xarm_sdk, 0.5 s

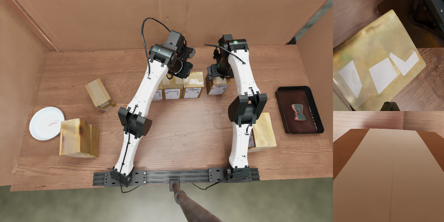R 473 -228 117, 1 0 -100, 4 -100 0, 79. L 443 -60 220, 13 -56 -82, -55 -73 40, 0. Camera 34 43 908, 32 0 -95, -3 -100 -1
right.set_servo_cartesian([472.5, -227.9, 117.3, 179.8, -0.8, 2.3])
right.set_gripper_position(722)
left.set_servo_cartesian([442.9, -59.5, 219.9, 153.7, -23.9, -26.0])
left.set_gripper_position(0)

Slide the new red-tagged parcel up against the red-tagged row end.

right.set_servo_cartesian([473.8, -229.8, 101.8, 179.4, 0.6, 1.1])
right.set_gripper_position(614)
left.set_servo_cartesian([443.1, -59.4, 220.2, 153.7, -23.8, -26.0])
